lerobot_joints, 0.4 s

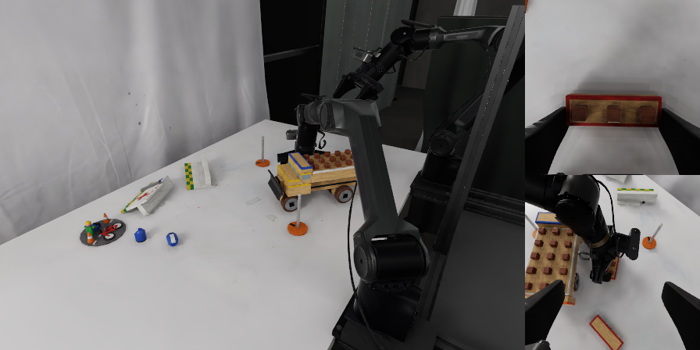R joints -6 69 -53 43 60 -73, 276 -199 253, 47 54 -70, 77 -64 2, 100. L joints -46 140 -113 -4 53 5, 360 -107 21, 16 -20 -97, -77 -63 0, 95. Camera -47 715 497, 50 -73 -47, -83 -56 0
{"right_j1.pos": -5.5, "right_j2.pos": 68.5, "right_j3.pos": -52.7, "right_j4.pos": 42.5, "right_j5.pos": 59.8, "right_j6.pos": -72.6, "right_grip.pos": 100, "left_j1.pos": -46.2, "left_j2.pos": 139.8, "left_j3.pos": -113.4, "left_j4.pos": -3.6, "left_j5.pos": 53.5, "left_j6.pos": 4.7, "left_grip.pos": 95}

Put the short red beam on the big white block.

{"right_j1.pos": -5.5, "right_j2.pos": 68.5, "right_j3.pos": -52.7, "right_j4.pos": 42.5, "right_j5.pos": 59.8, "right_j6.pos": -72.6, "right_grip.pos": 100, "left_j1.pos": -42.6, "left_j2.pos": 131.7, "left_j3.pos": -114.7, "left_j4.pos": -2.6, "left_j5.pos": 62.1, "left_j6.pos": 2.2, "left_grip.pos": 54}
